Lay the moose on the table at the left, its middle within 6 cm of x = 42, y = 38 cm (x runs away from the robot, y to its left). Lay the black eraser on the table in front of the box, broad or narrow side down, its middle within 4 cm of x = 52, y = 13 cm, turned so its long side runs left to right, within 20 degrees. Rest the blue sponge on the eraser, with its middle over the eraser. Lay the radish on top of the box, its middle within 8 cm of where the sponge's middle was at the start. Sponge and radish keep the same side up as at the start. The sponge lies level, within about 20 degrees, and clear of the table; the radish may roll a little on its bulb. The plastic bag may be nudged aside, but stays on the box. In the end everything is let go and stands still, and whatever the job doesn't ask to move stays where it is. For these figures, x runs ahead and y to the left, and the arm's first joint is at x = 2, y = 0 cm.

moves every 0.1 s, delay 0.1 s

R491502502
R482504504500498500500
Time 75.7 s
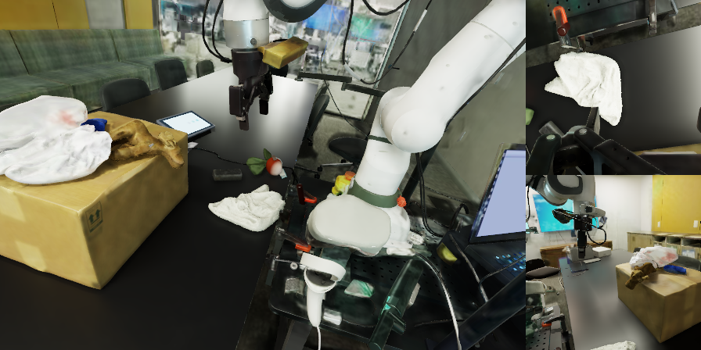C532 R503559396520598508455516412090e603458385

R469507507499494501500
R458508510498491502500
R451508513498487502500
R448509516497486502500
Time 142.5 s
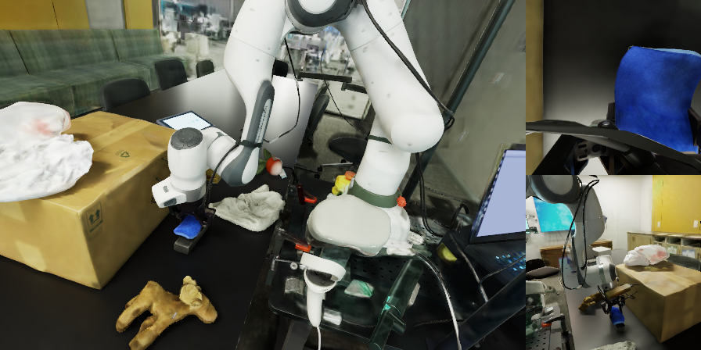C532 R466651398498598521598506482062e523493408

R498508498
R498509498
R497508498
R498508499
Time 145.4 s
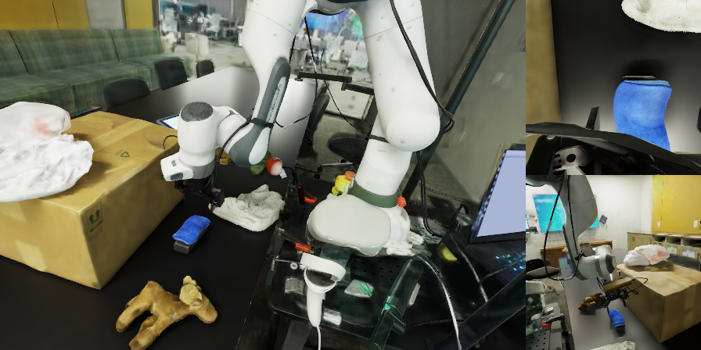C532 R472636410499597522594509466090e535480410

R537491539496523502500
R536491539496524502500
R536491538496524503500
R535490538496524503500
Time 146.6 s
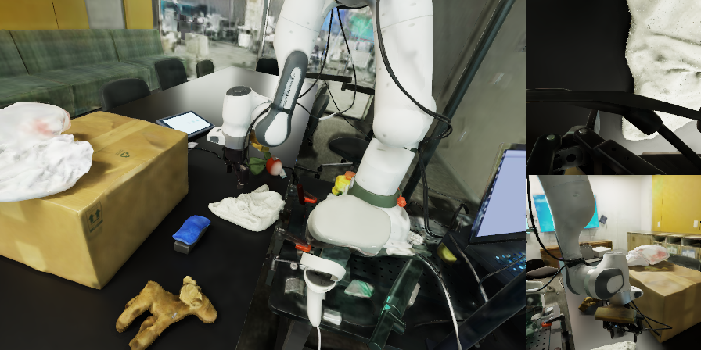C532 R495636448503599513548510413090e546476425

R532491537497523503500
R532492537497523503500
R532492536497523503500
R532492536496523504500
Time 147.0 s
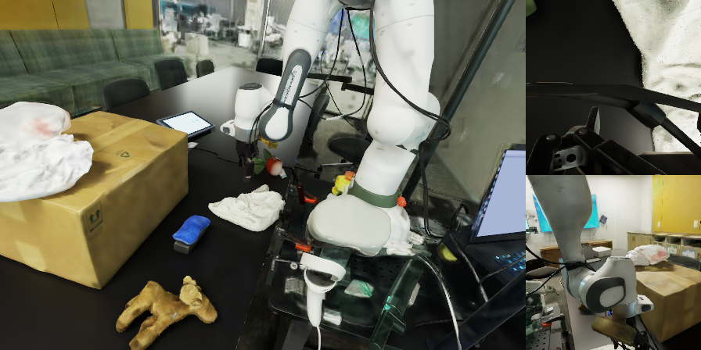C532 R503635461503599510525509404090e551475430

R531493535496522504500
R530494535496521504500
R529494534496521504500
R527495534496521504500
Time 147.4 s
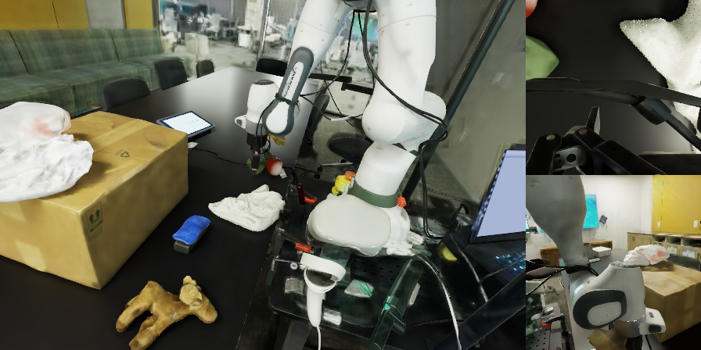C532 R512635474502600508501508400090e557475436

R525496535496521504500
R524497536496521504500
R523498536495521503500
R523500536495521503500
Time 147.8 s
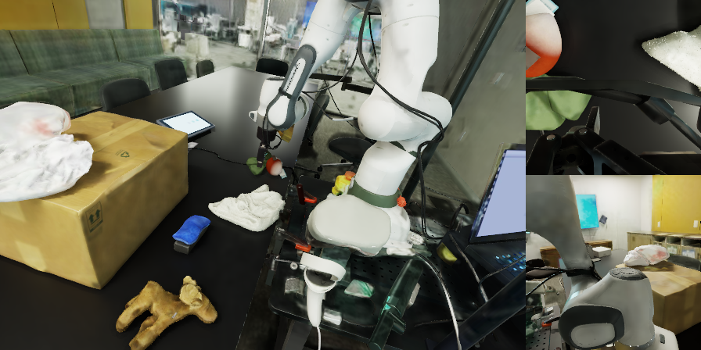C532 R520633486499600506477506403090e563475440

R523501536494521503500
R523502536494521503500
R523502536493521503500
R523502536494520503500
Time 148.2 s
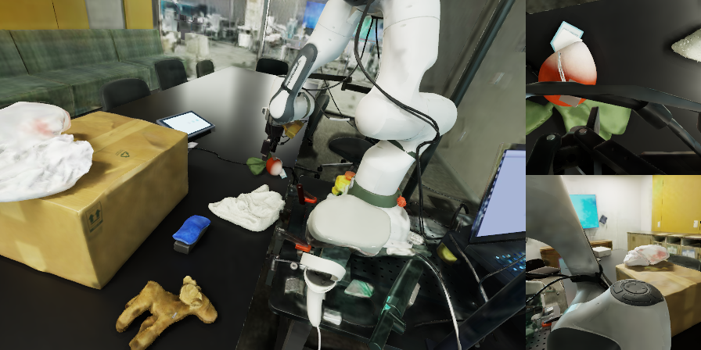C532 R527633499497600505455503411090e568477445

R521502535494519503500
R514502523494514503500
R511502519494510502500
R508502515494508502500
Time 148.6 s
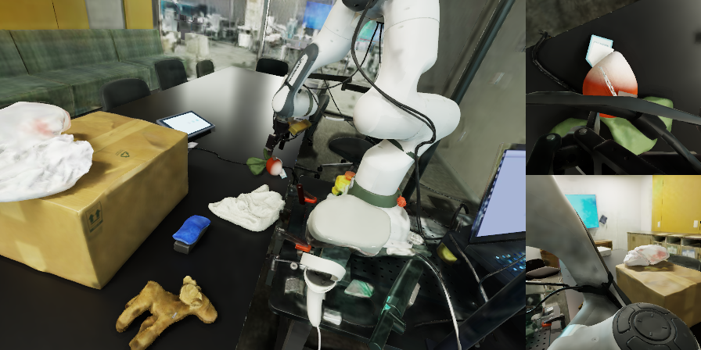C532 R534633510496600504440501420090e572479449

R508501514495507502500
R507501512495505502500
R506501509495504502500
R505501507495502502500
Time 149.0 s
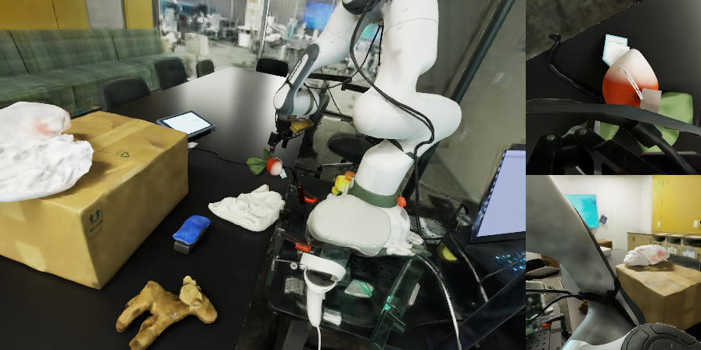C532 R537633516496600503435500424090e574481451

R503501505496501502500
R503500503496500502500
R503500502496500502500
R503500502495499502500
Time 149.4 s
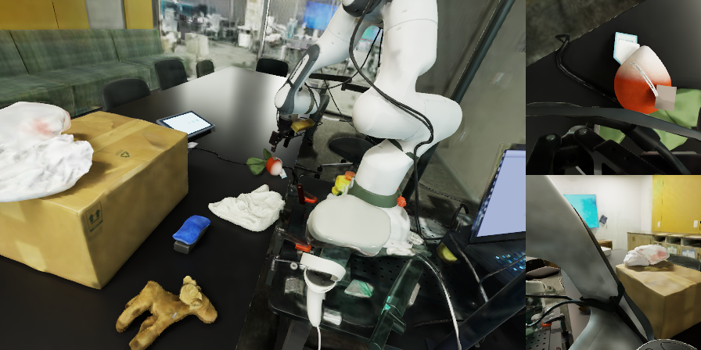C532 R538633519495600504433500425090e575482452

R503500502495499502500
R501500500496499502500
R501500500496499502500
R501499500496499501500
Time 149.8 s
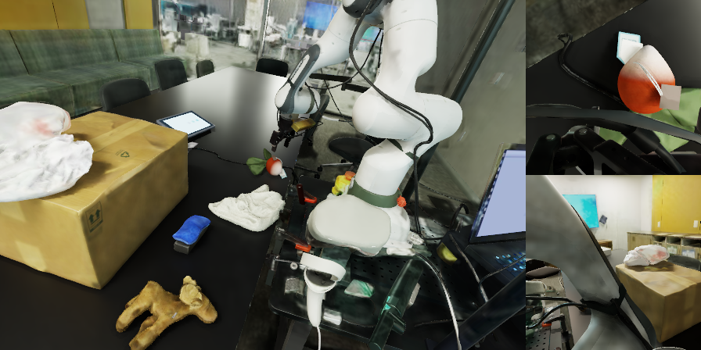C532 R539633519495600503433499425090e575482453

R501499500496499501500
R501499500496499501500
R501499500496499501500
R501499500496499501500
R502499501496499501500
R503499503497500501500
R505499506
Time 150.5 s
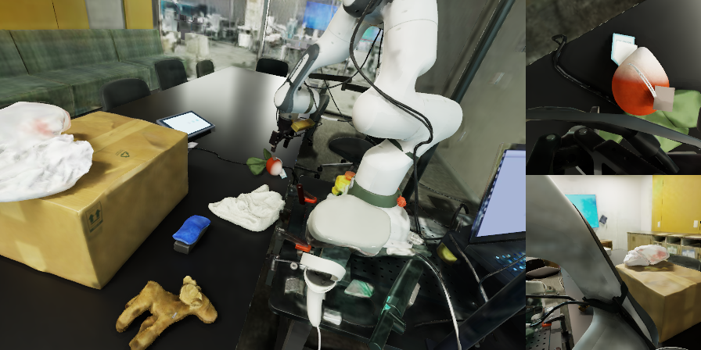C532 R537634518494600501434497425090e575482453

R506499507
R507499507
R507499507
R505508505499502500500
R503516503499503500500
R501529502499506500500
R500500500500500500500
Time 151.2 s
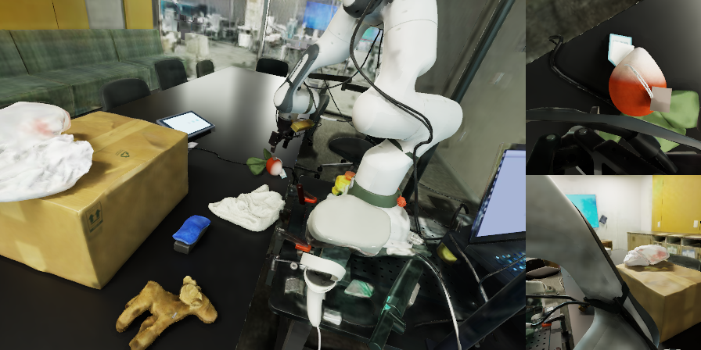C532 R537635517494600500434496425090e575483453

R500500500
R500494500
R501493499
R501494498
R501494497
R501494497
R500494497e499495495
R500496496e497495495
R499498494500500500500e493496494
R499501492e488497494
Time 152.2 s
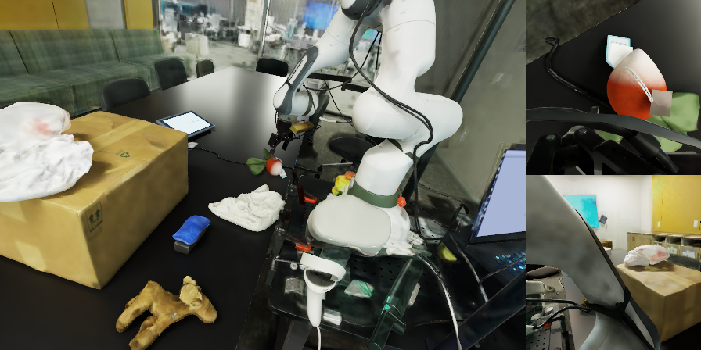C532 R537636517494600499434495425090e575484454

R499504490499501500500e482498493
R500508488e477500492
R501510487e472501491
R501512486500501499500e469502490
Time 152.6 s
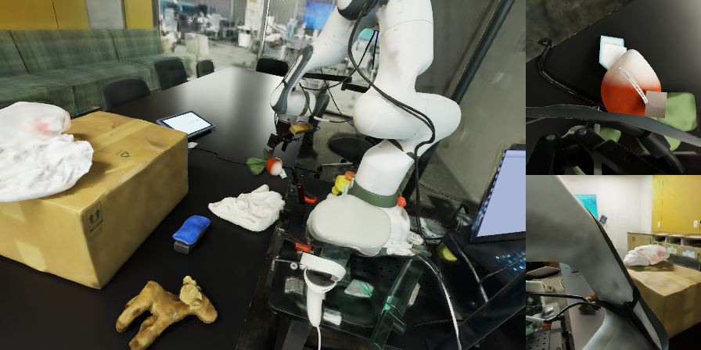C532 R536638515492600497433493427090e570484453

R501513486e466503489
R503512488502501499500e464504487
R505511490504501498500e462504485
R507509493506501497500e462504482
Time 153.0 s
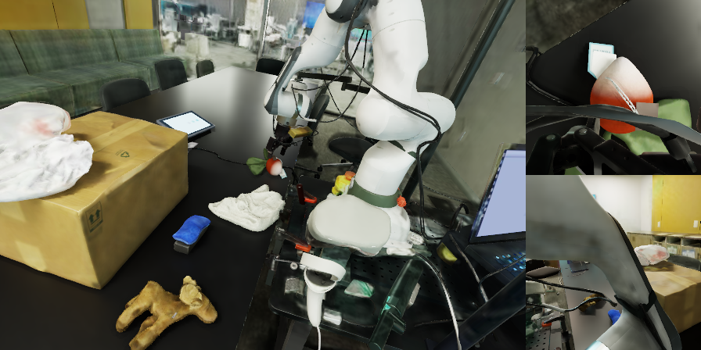C532 R535641512490599496431490428090e562486451

R509506496508502497500e462504480
R511503499510502496500e462504478
R513500501511502496500e463504476
R515497502512502495500e465504475
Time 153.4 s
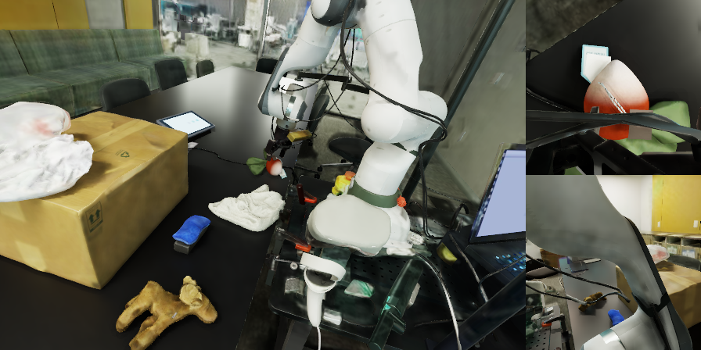C532 R534643511489599501430493429090e551487446

R516495503513501494500e467503473
R517492504513501494500e469503473
R517490504513502494500e472502473
R518488504513502494500e475501473
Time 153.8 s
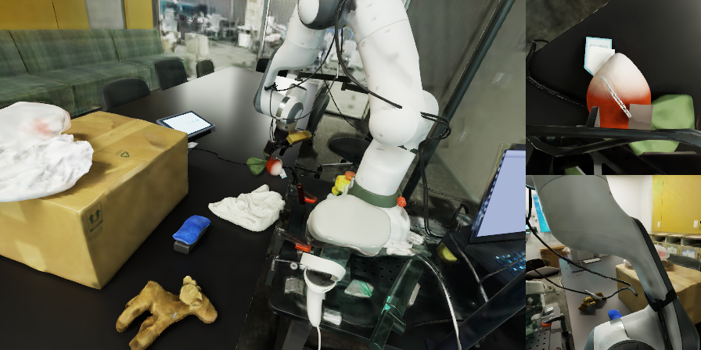C532 R533641512489599510429499430090e543488439

R518487504513502494500e478501474
R519487503512502493500e481500476
R520487502510502493500e485500479
R521489501509502493500e488499482
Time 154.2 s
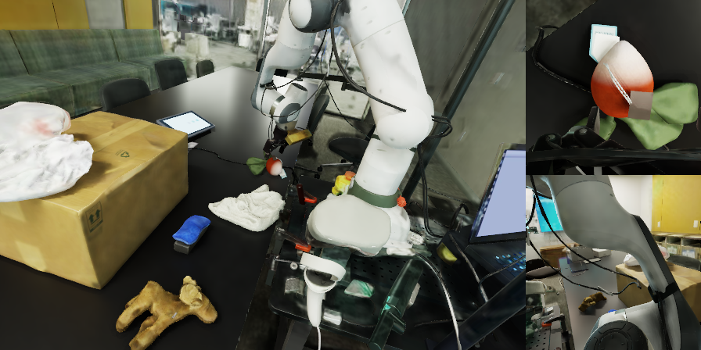C532 R532639514489598519428506430090e537489434

R522491500507502493500e492498487
R523493499505502494500e496498491
R523494498504502494500
R523495498504502494500
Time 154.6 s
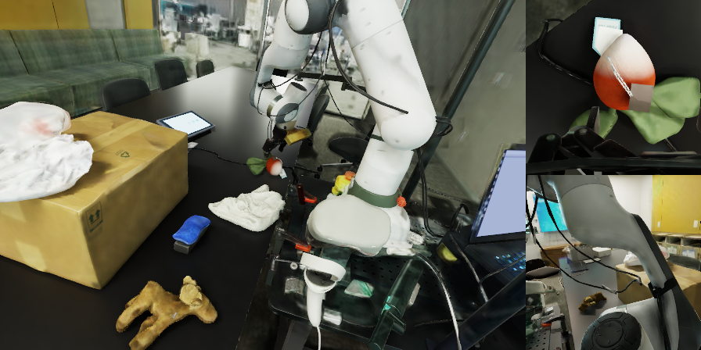C532 R532638514490597522429508430090e535490431

R523495497503502494500
R522495497503502494500
R522495497503502494500
R522495497503502494500
R521495497503502494500
R521495497503502494500
R521495496503502494500
R522495497503502494500
R522495497503502494500
R522495497503502494500
R522495497503502494500
R522495497503502494500
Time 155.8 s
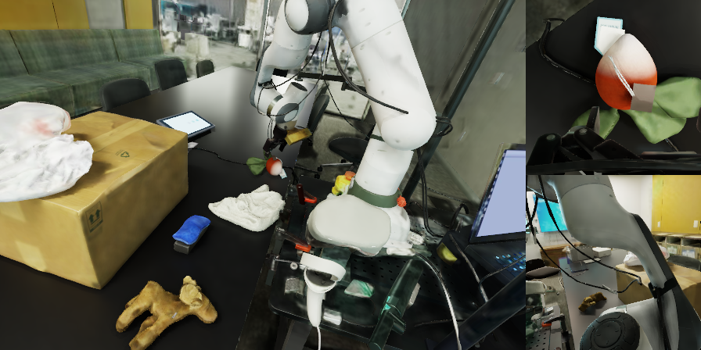C532 R533637515490597523429510431090e535490431

R519496496502502495500
R513497495501502497500
R506497496
R502497498
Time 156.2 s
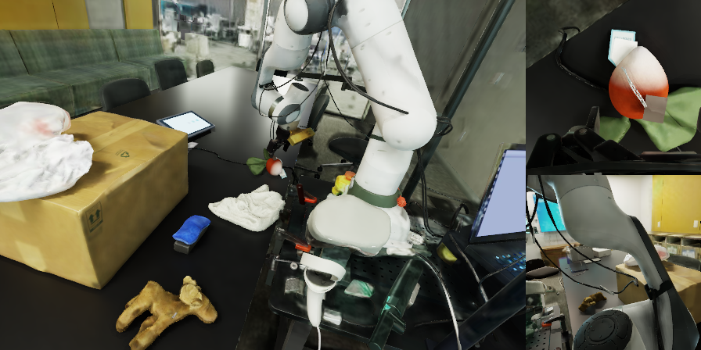C532 R537637514495597525428514431090e535490430

R501497499
R501497499
R501497499
R501497499
R501497499
R500497498
R500498498
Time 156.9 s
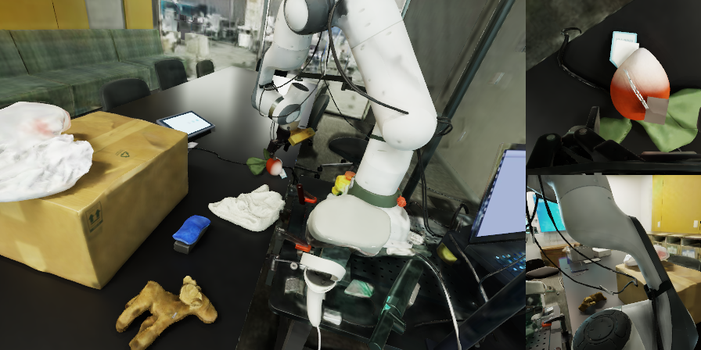C532 R538637514495597525428514432090e534490430

R499498498
R499498498
R499497499
R498500500
R498503500
R498505501
R497508502
R497511503
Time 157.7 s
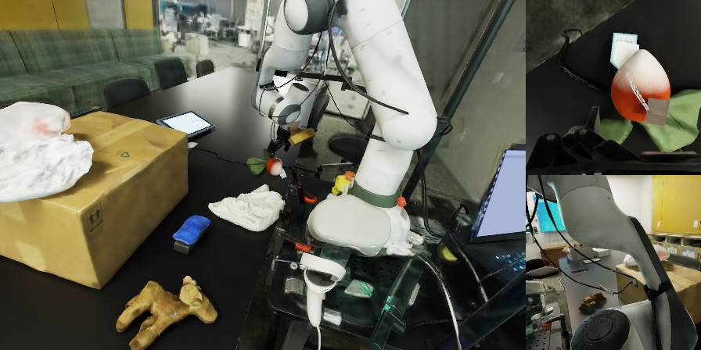C532 R538637514495597525427514433090e534490430

R497513504
R496515505
R495516506
R494516507
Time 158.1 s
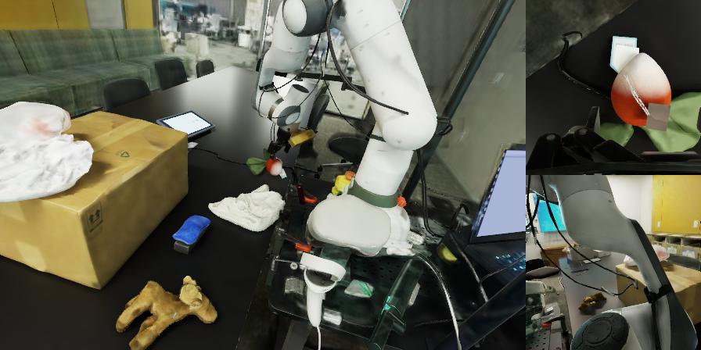C532 R538639513496597525427514433090e533491431

R494517508
R494517508
R495517509
R495517509
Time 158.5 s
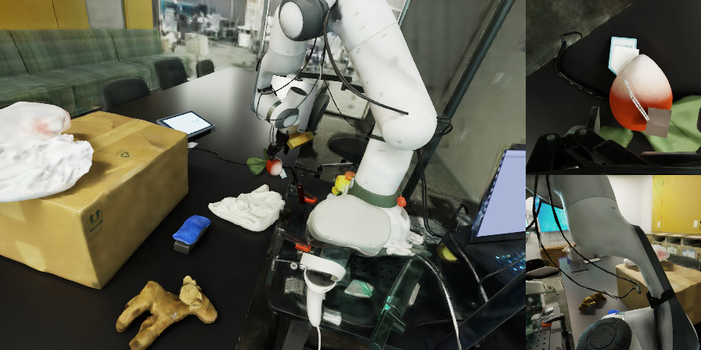C532 R538642514496597525427515433090e532494432

R495517509
R495517509
R495517508
R495517508
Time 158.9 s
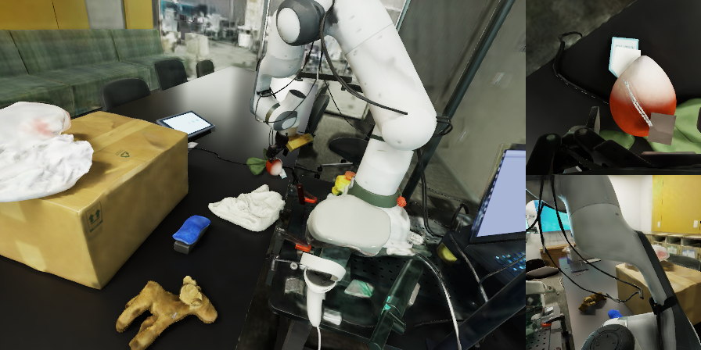C532 R538644515497597525427515433090e531496433

R494517508
R494517508
R494518508
R494517508
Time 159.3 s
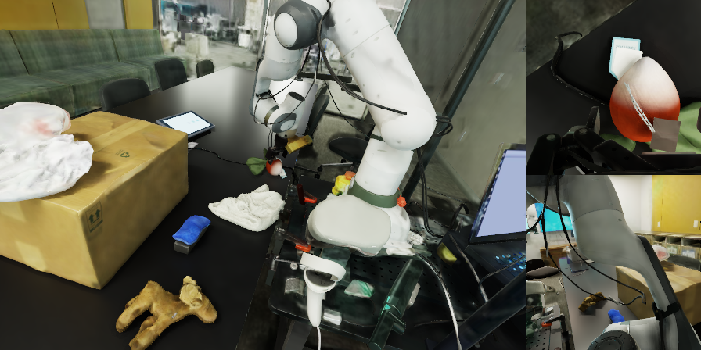C532 R538647516497597526427515433090e530499434

R494518508
R494518508
R494518507
R494518507
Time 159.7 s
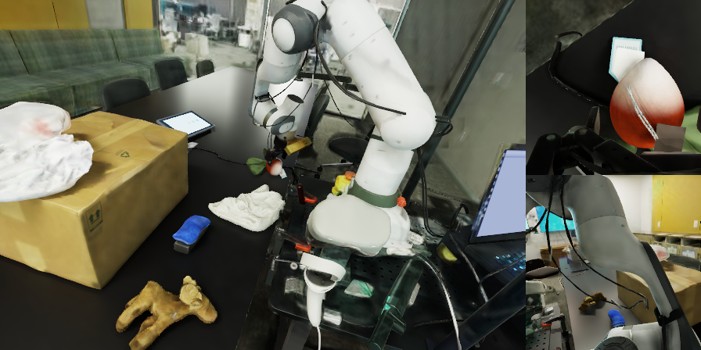C532 R538649516497597526427516433090e529501435

R494518507
R494518507
R494515507
R494513506499498502500
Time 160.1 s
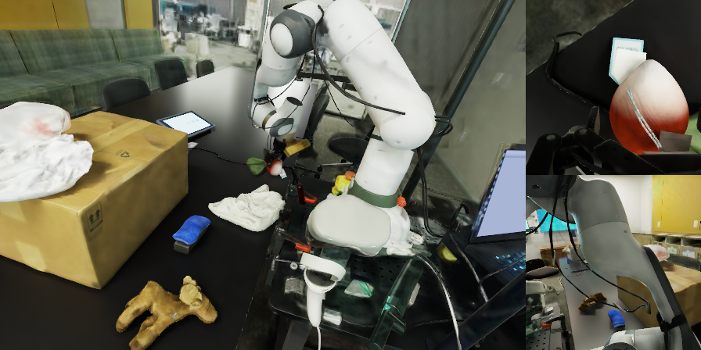C532 R538652517498597526427516433090e528503436

R494511505499498502500
R494509504499498503500
R494509503499498503500
R494508503499499503500
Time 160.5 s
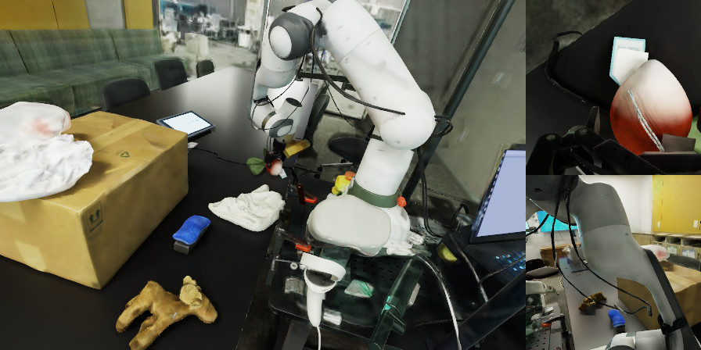C532 R537652518498596526427516433090e528504436

R494508503499499503500
R494508503499499503500
R494508503499499502500
R495508503499498502500
